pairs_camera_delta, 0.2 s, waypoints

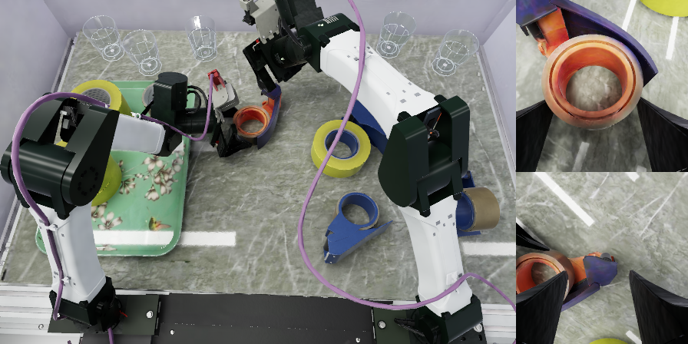R 28 -220 772, -45 -12 88, 72 -64 28, 64. L -36 -105 813, 91 -11 40, 29 86 -42, 86. Camera 731, -2 -40 -92

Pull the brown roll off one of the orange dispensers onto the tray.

R: position x=+0 y=+1 z=+3 rotation rx=-0.2 ry=+0.0 rz=-0.4 grip=+1 | L: position x=+1 y=-5 z=-4 rotation rx=+1.2 ry=+0.5 rz=-0.2 grip=-1
